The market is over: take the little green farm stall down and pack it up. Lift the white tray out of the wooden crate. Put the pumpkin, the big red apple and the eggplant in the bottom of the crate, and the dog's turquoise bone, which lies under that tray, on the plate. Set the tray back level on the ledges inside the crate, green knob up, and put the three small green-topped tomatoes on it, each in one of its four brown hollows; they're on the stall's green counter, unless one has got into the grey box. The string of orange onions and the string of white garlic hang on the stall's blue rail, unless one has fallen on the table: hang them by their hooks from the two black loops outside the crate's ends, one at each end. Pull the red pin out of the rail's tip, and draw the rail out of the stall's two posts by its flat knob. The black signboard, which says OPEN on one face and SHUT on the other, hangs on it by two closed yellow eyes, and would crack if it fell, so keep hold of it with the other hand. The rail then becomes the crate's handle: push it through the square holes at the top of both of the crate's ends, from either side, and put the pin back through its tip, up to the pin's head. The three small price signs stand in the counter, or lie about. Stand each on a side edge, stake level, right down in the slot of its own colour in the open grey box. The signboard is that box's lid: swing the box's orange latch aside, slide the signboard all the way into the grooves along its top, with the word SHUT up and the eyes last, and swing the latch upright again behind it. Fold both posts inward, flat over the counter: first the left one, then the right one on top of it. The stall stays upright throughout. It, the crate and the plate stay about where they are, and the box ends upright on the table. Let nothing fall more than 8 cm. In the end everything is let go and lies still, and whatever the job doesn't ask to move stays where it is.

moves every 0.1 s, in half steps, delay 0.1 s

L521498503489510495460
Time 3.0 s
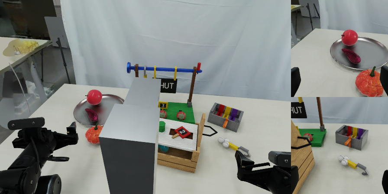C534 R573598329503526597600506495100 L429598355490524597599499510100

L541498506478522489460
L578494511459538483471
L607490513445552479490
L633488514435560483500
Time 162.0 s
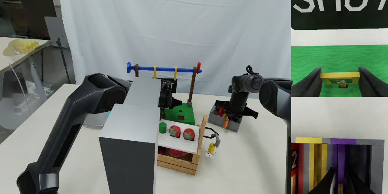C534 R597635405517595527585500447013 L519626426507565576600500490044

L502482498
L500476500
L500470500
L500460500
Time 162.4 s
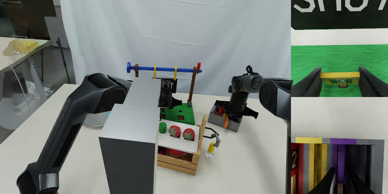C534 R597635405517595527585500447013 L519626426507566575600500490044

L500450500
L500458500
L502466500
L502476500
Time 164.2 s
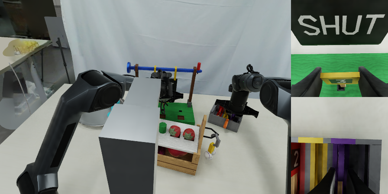C534 R596631405517594528585500447013 L520614425510564576599498488044

R468420484507488495500 L510390511517544459490
R453422493515476492500 L507388507522552453490
R428414504532454481500 L504378485522564442490
R413400516548438471500 L503364465523574434490
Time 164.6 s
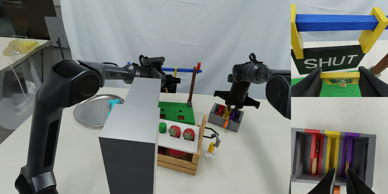C534 R589617404517591538590501457013 L520595427544549575590476463044

R406392519560430465500 L500362443517576435490
R404390520565426463500 L498366432511572438490
R403392512566424465509 L496390428505562451490
R402394504564422465509 L496410430502554459490
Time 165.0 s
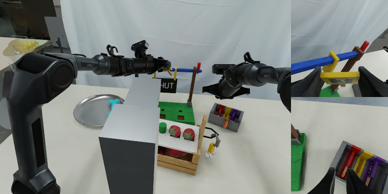C534 R575603407511572568599493491015 L519574422578523558561457434044

R396394492562420469505 L496438444500540470490
R393392483561416471500 L496456456499530478490
R382388468557414476500 L496476474498518486490
R373388457554412482500 L498488486497510492490
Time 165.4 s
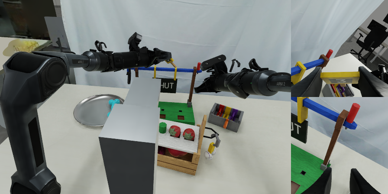C534 R558585407484544588591472530021 L519563414591508540539449423044

R380396454545420488500 L497496492497506496490
R393406454539430492500 L497498496
R414428466527448494500 L497496496
R430440476522462497500 L497496496
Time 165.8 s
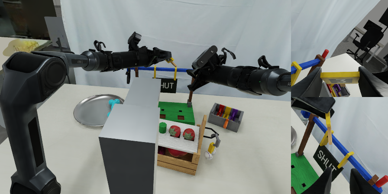C534 R537569401447524581568454557021 L519563413592507538536448423044

R451464497512478500500 L497498496
R466486515506490501500 L500498498
R480500515
R493506509
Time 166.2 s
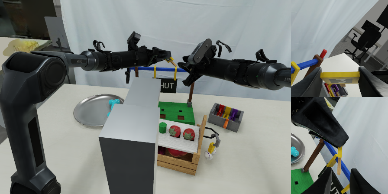C534 R529563401437519576560449562021 L519562412593506537535447423044

R501502506
R503498506
R503498506
R505498503
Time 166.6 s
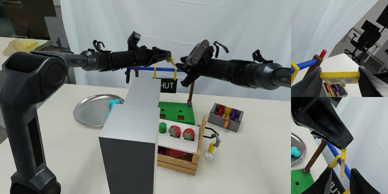C534 R528564401436519575559449563021 L519562412593506537534447423044

R505500503
R505500503
hold
hold
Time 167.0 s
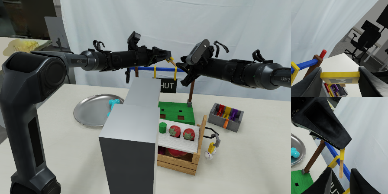C534 R528563402437518575559449562021 L519562412593506537534447423044

hold
hold
hold
R488498512495504497500
R477498523493508493500
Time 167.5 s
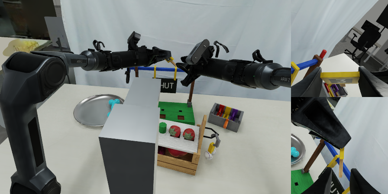C534 R528563403438519576560450562021 L519562412593506537534447423044

R470504530495508491500
R468510533497504490500
R476514532497502494500
R480514527
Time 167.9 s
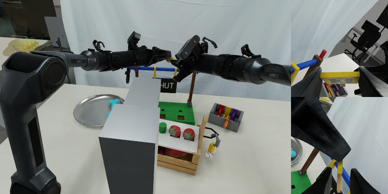C534 R523563407441522577561449561021 L519562412593506537534447423044

R490508516
R495504507
hold
hold
